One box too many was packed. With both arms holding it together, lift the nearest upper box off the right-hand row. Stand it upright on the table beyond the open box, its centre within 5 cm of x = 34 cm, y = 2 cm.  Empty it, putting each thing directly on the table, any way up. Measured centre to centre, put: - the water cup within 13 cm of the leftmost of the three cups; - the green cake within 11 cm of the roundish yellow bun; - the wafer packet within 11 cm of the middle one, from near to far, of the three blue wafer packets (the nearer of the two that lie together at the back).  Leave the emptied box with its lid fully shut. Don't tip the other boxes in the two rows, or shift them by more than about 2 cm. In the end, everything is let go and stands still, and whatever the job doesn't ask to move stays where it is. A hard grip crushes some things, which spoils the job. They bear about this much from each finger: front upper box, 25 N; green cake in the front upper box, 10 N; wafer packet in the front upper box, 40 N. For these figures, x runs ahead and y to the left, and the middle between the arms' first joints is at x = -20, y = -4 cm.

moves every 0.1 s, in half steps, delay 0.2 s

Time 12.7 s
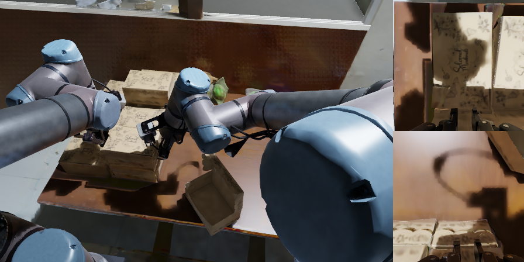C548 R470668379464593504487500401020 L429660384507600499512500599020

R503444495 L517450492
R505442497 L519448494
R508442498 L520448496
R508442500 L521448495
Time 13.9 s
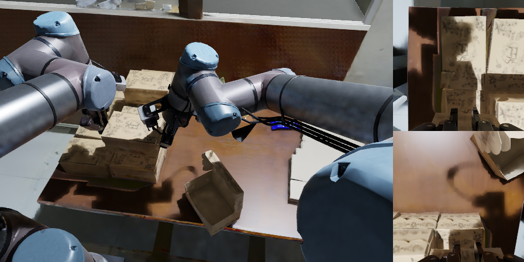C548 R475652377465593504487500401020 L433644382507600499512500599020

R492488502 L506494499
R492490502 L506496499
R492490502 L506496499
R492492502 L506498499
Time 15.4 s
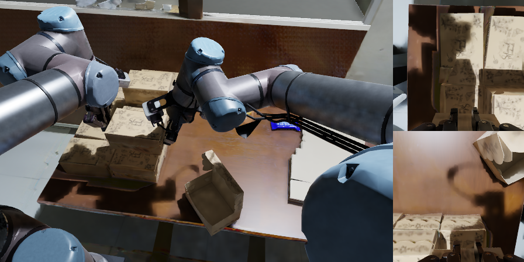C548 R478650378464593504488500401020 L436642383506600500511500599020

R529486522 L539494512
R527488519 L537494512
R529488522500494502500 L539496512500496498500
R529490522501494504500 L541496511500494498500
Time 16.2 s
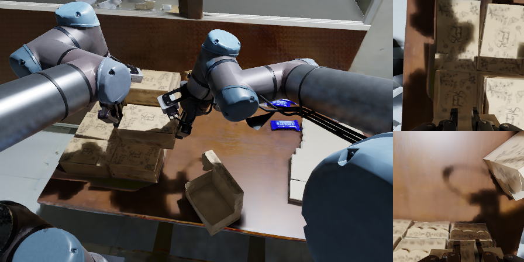C548 R486649383464593502492499400020 L444641386506600500507500600020

R530494524500494502500 L540498514500494498500
R532494526500494502500 L544498515
R526496523500494502500 L537498512
R527496523500494502500 L540498514500494498500
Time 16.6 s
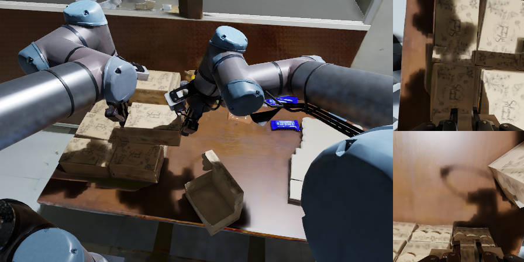C548 R490648385464593501495500400020 L448641388506600500505500600020

R527496523500494502500 L540498514
R530496524500494502500 L542498515500494500500
R532496526501494504500 L544498515
R530496524501494504500 L542498513500494500500
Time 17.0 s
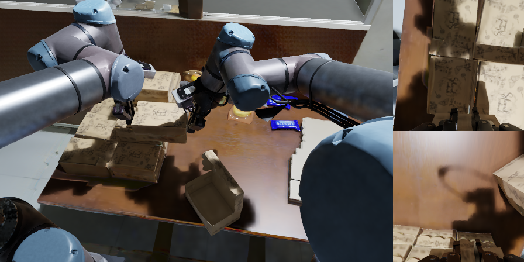C548 R494648388464593501497500400020 L452641389507600500502500600020

R530496524501494504500 L542498515
R530496526500494502500 L544498515500494498500
R532496526500492502500 L545498517500494498500
R535496527500492502500 L547498516500494498500
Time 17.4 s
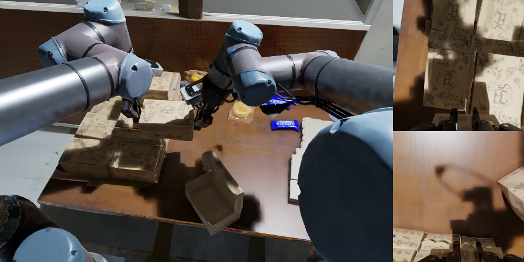C548 R499648391463593500499500400020 L457641391506600500500500600020

R530496524500494502500 L542498515
R530496524500494502500 L542498515500494498500
R532498524500494502500 L544498515
R532498526500494502500 L546498514500494498500
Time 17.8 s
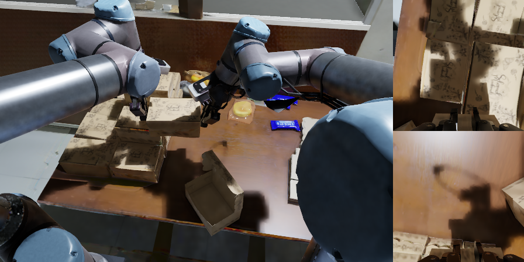C548 R503648394464593499502500400020 L462641393506600500497500600020

R535498527500494502500 L547498516500494498500
R530498524500494502500 L542498515
R530498524500494502500 L544498515502494498500
R530498524498494502500 L544498515
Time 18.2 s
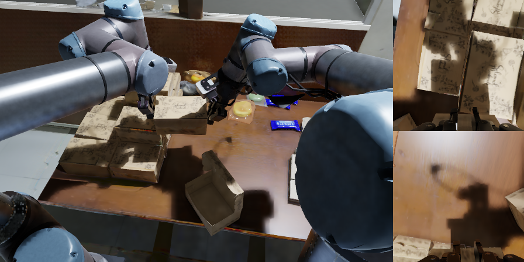C548 R508648397464593498505500400020 L466641395506600500495500600020

R532498526498494502500 L546498514502494498500
R535496527498492502500 L547496516
R530496524500494502500 L542496515500494498500
R530498524500494502500 L542498515
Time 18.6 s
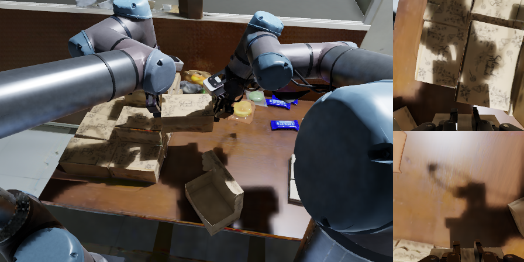C548 R513648399464593497507500400020 L471641397506600500492500600020

R530500524500494502500 L542500515500494500500
R532502526500492502500 L545502517500494500500
R533504528500492502500 L547502516500492500500
R530504526500492502500 L542502515500494498500
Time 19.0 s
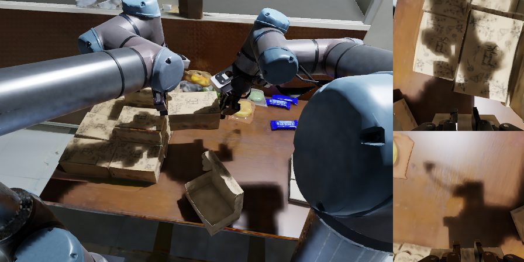C548 R517648402464593496510500400020 L475641398506600500490500599020

R528508527500492502500 L543506517502494498500
R528510527500494502500 L541510518502494498500
R528514527500494502500 L543514517502494498500
R529516529500494502500 L543516519502494498500
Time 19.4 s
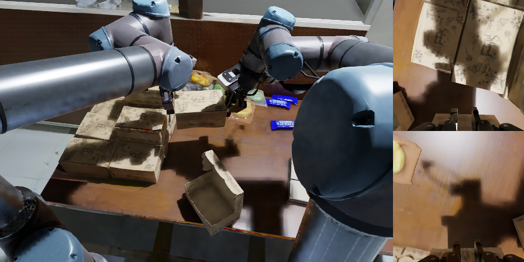C548 R521649405464593495513500401020 L480642400506600500487500599020

R524516525500494502500 L539514518
R522520524 L535518519
R520524524 L533522519500498498500
R518528525 L531526520
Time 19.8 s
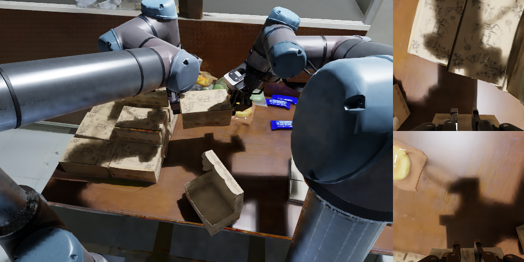C548 R525651409464593495515500401020 L484644402506600501484500599020

R518532525498496502500 L531530520500498498500
R515528521 L528526516
R513530522 L526528517
R511532520 L524530517500498498500
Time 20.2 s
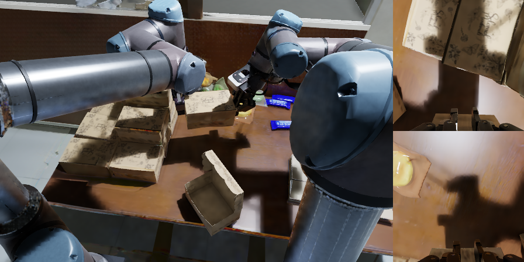C548 R528654411464593494516500401020 L487647405506600501483500599020

R511536520 L522534518
R509538523500498502500 L522536518502496498500
R508534519 L519532514
R506536519 L519534514
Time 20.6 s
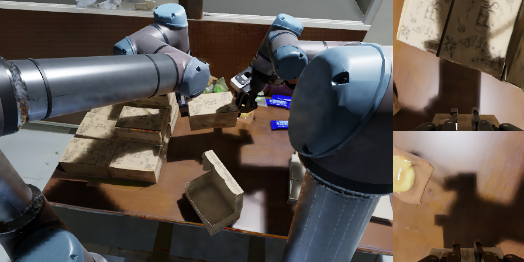C548 R530658414464593493517499401020 L489651407506600501483500598020

R506536519500496502500 L518536515
R506538519 L518538515
R506540519 L518540517500498500500
R504536518 L515536513
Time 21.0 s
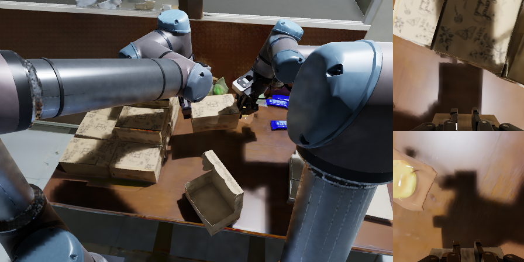C548 R532662416463593493518500402020 L491655408506600501481500598020

R503536516 L515536513
R503538514500498500500 L515538511
R503542514 L515542511
R503544514 L514544509
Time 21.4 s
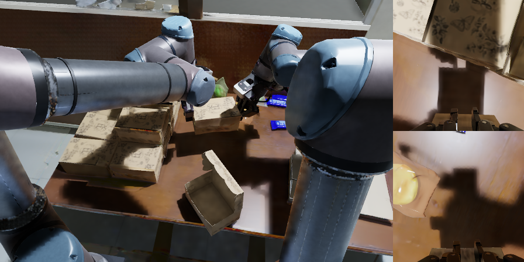C548 R533667418464593493519500402020 L492660410506600501480500598020

R501538512 L512538508
R500540508 L510538506
R497540505 L509538504
R497542503 L507538503
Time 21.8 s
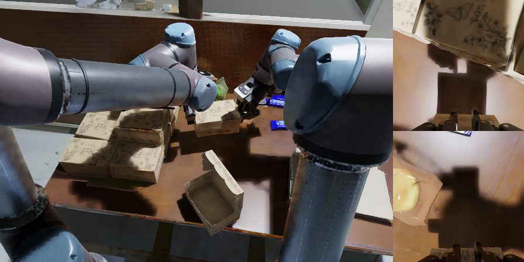C548 R534672420464593493520500402020 L493665411506600501480500598020

R497540503 L507538503
R496538501 L507536503
R496536501 L507532503
R494532499 L506530501
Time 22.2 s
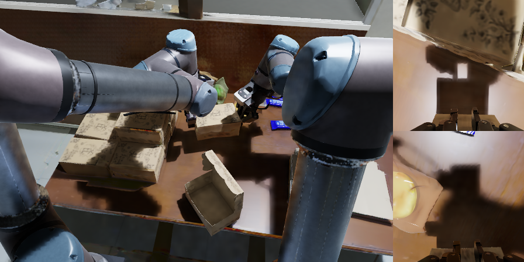C548 R535676420464593493520500402020 L494670412506600501480500598020

R494530499 L506526501
R494528499 L504524501
R494524499 L504522501
R494522499 L504520499
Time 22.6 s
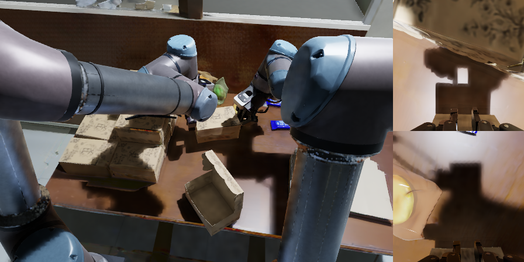C548 R535680420464593493520500402020 L494674412506600501480500598020

R494520499 L504518499
R494518499 L504516499
R494516499 L504514499
R494516499 L504512499
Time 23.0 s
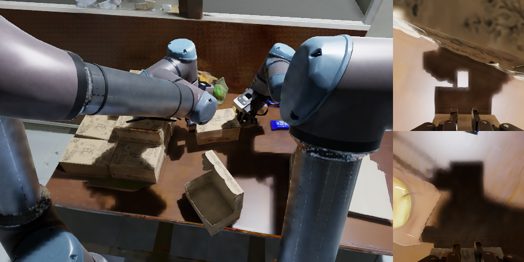C548 R535683420464593493520500402020 L494676412506600501480500598020

R494514499 L504510499
R494512499 L504508499
R493510497 L504508499
R493510497 L504508499
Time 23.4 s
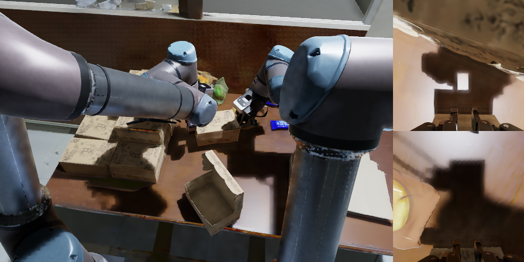C548 R535684421464593493520500402020 L494678412506600501480500598020

R493510497 L504508499
R494510499 L504508501
R494510499 L504508501
R494510499 L504508499
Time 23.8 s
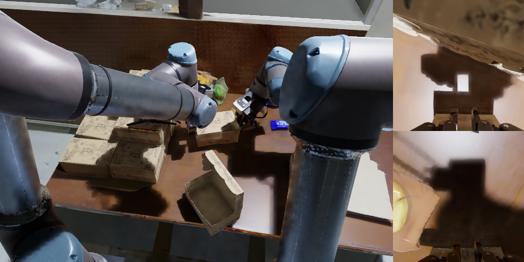C548 R535685420464593493520500402020 L494679412506600501480500598020

R496510499 L504508499
R496510499 L502506500
R496510499 L502506500
R496510499 L502506500
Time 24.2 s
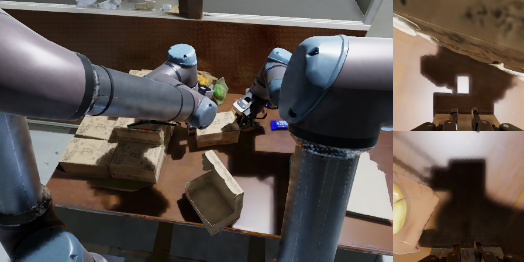C548 R535686420464593493520500402020 L494680412506600501480500598020

R498508498 L502506500
R496506501 L502504500
R496504501
R496502501
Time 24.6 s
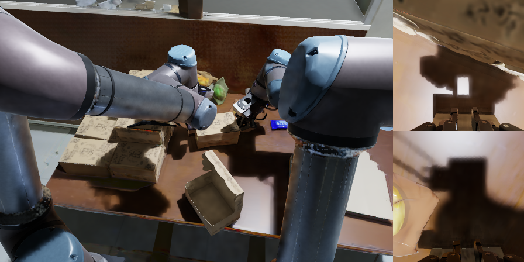C548 R535687420464593493520500402020 L494681412506600501480500598020

R496502501
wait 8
R504500499499498504480 L496490499
R510500500499498506480 L489480496
R518500500498498509480 L483470496
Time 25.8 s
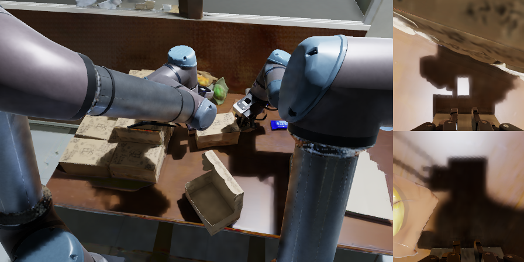C548 R535688420464593492520500402020 L494681412506600501480500598020

R518500498499500513490 L483460498
R514500497497500515488 L485456499
R509500496498500517500 L492452500
R505502493496500517500 L496448501
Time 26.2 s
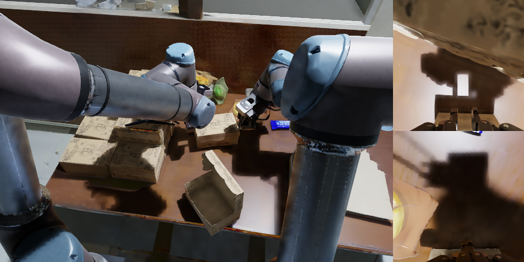C548 R536687420461592492521500402000 L493678411506600501480500598020

R503502493496500517500 L496446501
R503502493496500517500 L498446500
R501502494495500515500 L498450500
R501500494495500515500 L498452502
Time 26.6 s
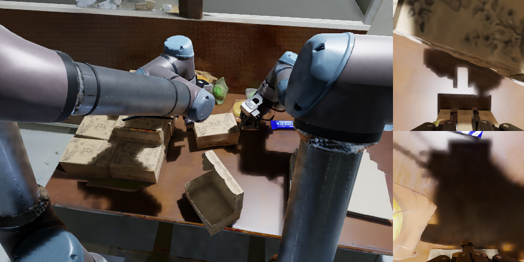C548 R537687420455589491521500402000 L492672411506600501480500598020

R501500494495500515500 L498452502
R501500494496500517500 L498450502
R503498495496500517500 L498448500
R503498493496500517500 L498448500
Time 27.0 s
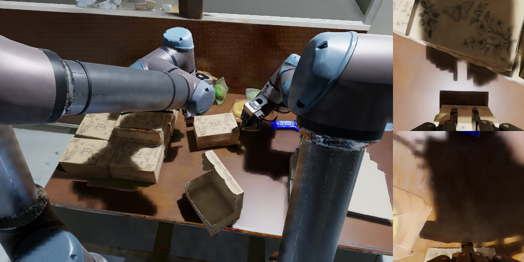C548 R537687419449585489521500402000 L492667411506600501480500598020

R503498493496500517500 L498446500
R501498494496500517500 L498446500
R501498496497500515500 L498454500
R501500496497500513500 L496454501
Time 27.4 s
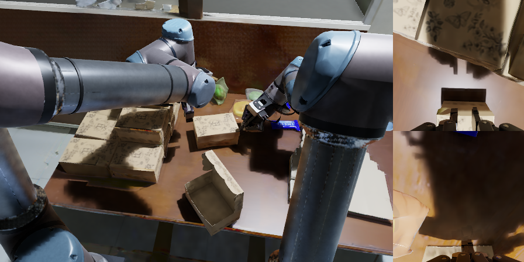C548 R538687418443581488521500402000 L492661411506600501480500598020

R502500498499502513500 L496454501
R502500498499502513500 L496452501
R500500498499502513500 L496450501
R499500496497500513500 L496448501
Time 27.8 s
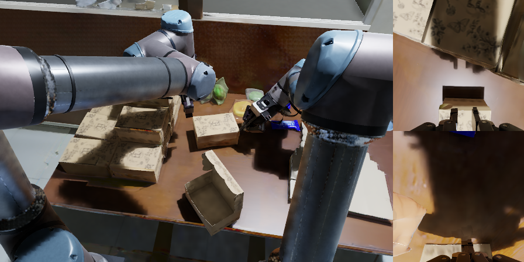C548 R538686418439578487521500402000 L492656411506600501480500598020

R499500494497500513500 L496448501
R499500494496500511500 L496446501
R500500498498500509500 L496456501
R500500498497500507500 L492456500
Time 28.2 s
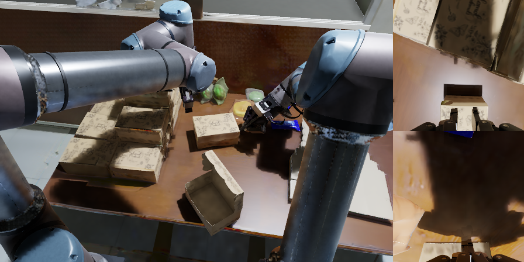C548 R538686417435575487520500402000 L492650411506600501480500598020

R498502498497500507500 L489456498
R495502497 L485454497
R493500497 L483452496
R493500497 L483450496
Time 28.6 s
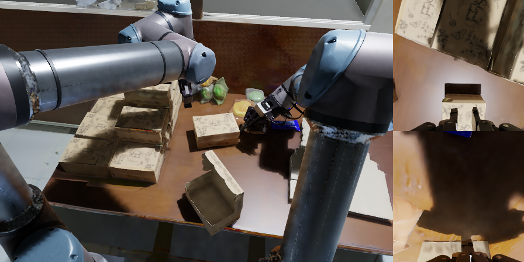C548 R537686417432572486521500402000 L491645411506600501480500598020

R493500497 L483450496
R493500497500500502500 L483450496
R493500495 L485458497
R493498495 L483458496
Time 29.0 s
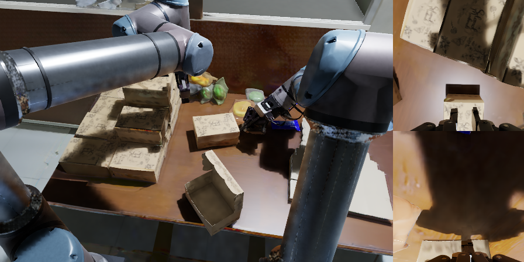C548 R537686417431571486520500402000 L490639410506600501480500598020

R493496495 L478460495
R493494497 L476458493
R491490498 L474458491
R491488498 L472456492
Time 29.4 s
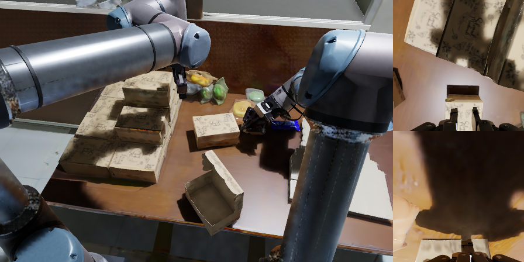C548 R536686416431571486520500402000 L488635410506600501480500598020

R491488498 L472456492
R491488498 L469456490
R493490497 L474462493
R494460499 L456438485
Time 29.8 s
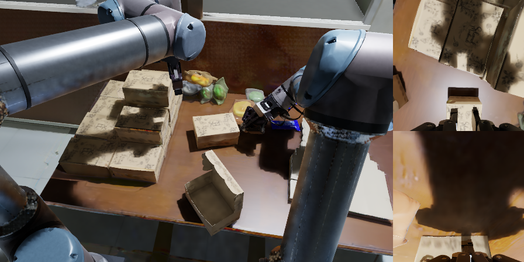C548 R536685416431571486520500402000 L485630409506600501480500598020

R496432499 L436412479
R483394508 L416388471
R473364516 L402370466
R463358539 L396362463
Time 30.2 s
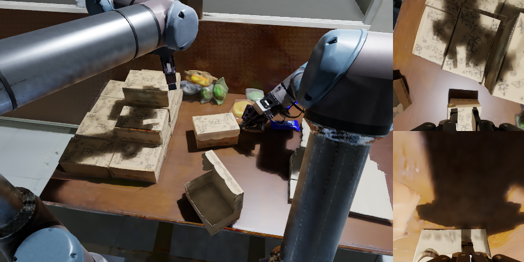C548 R535681416431570485520500402000 L480623407506600501480500598020

R459358556 L393358462
R468394550 L418390471
R474426542 L436414477
R483452532 L453436482
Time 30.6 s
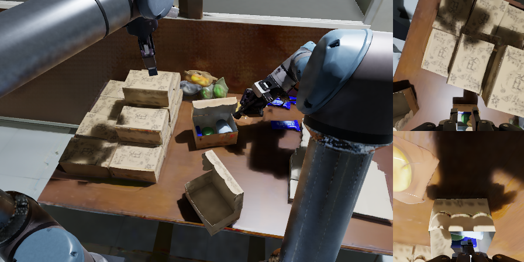C548 R531665420431571485520500402000 L468607403506600501480500598020

R488470527 L462450486
R491482524 L464454487
R493488524 L467456489
R493490524 L467458489
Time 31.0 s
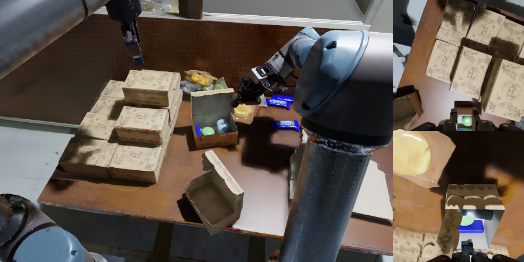C548 R529658424431571486520500402000 L462599401506600501480500598020

R494492520 L474466491
R493494522 L474466491
R493496524 L474466491
R492498528 L474466491
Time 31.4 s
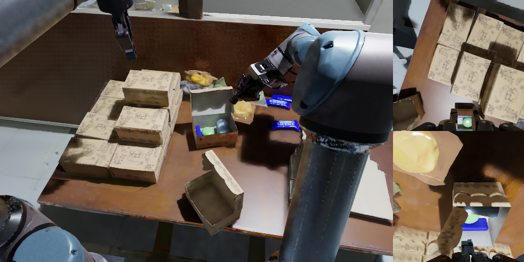C548 R529656427431571486520500402000 L459594400506600501480500598020

R493498524 L477470491
R494500518 L484478493
R496500511 L489486494
R498494500 L493492497
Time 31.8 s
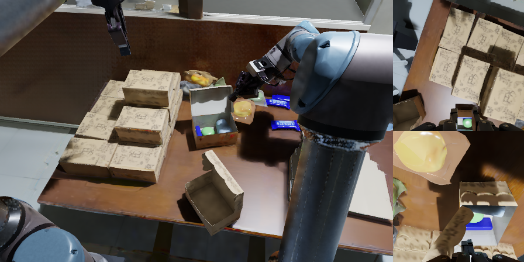C548 R528656430431571486520500402000 L456590399506600501480500598020

R501488494 L496494499
R502482489 L496496499
R503478487 L496496499
R503476485 L496498499
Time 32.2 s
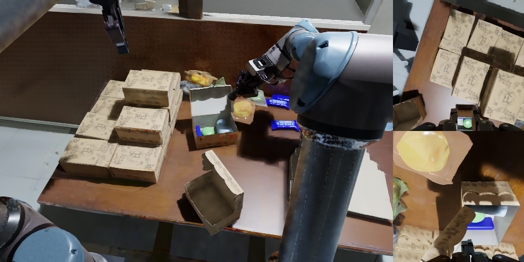C548 R528656431431571485520500402000 L455589398506600501480500598020

R503478485
R503480487
R504484489
R504486489
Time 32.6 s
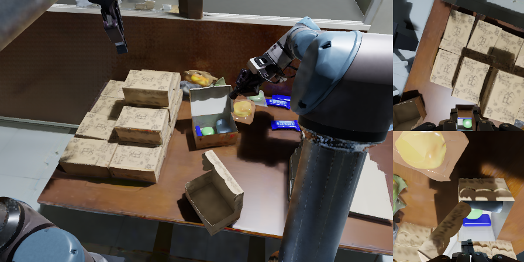C548 R528653429431570485520500402000 L455589398506600501480500598020

R504488491
R502488491
R502488491
R502488491
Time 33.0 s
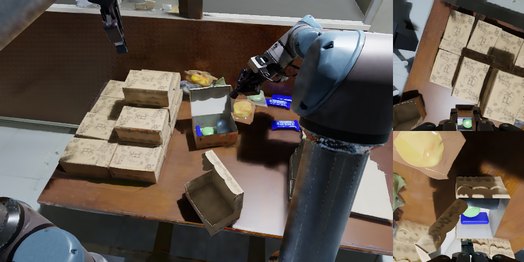C548 R528651428431570485520500402000 L455589398507600501480500598020

R502490491
R503490493
R503492493
R503492493
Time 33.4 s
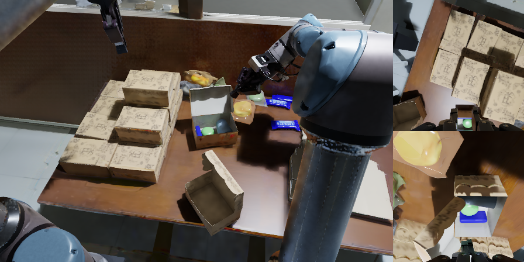C548 R529650427431570486520500402000 L455589398506600501480500598020

R503492493
R503492493
R503492493
R501492494
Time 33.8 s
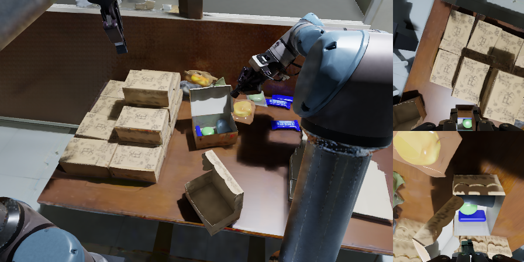C548 R529649427431570486520500402000 L455589398506600501480500598020

R501492494
R501492494
R503492493
R503494495
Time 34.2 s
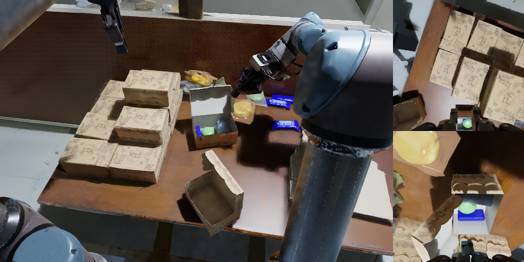C548 R529648426431570486520500402000 L455589398507600501480500598020

R501496496
R502498498
hold
hold
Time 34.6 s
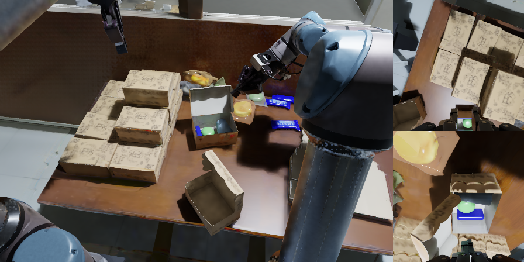C548 R529648426431571485521500402000 L455589398506600501480500598020

R499502496502496498500
R494510489509486494500
R486524481520470487500
R477540470533452483500
R473554461546432476500
R469566453555414470500
R471572451562398464500
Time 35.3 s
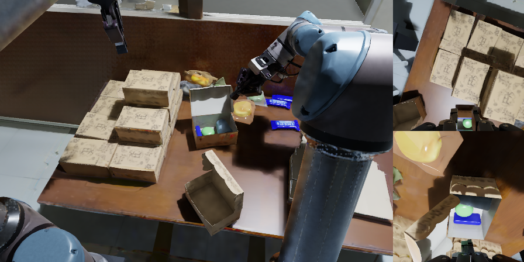C548 R528650423436575484531506405000 L455589398506600501480500598020

R471572453565386459500
R474568457564378457500
R478560464562374456500
R481550469558374457500
